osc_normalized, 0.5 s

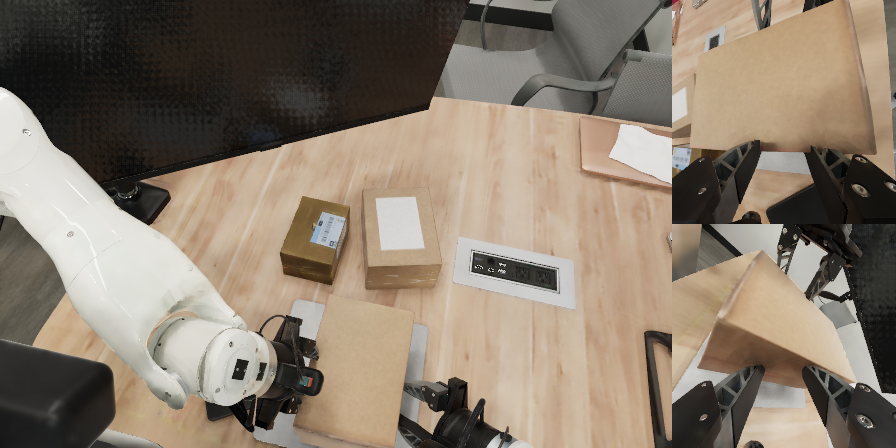R 245 -260 123, 42 74 -53, 74 5 67, 44. L 244 -110 138, 29 -35 -89, -95 3 -32, 45. Camera 33 -205 839, 57 14 -81, 24 -97 0

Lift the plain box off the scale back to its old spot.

[0.049, -0.097, 0.003, -0.038, -0.001, -0.029, -0.10, 0.054, -0.088, 0.001, -0.037, 0.008, -0.015, -0.14]
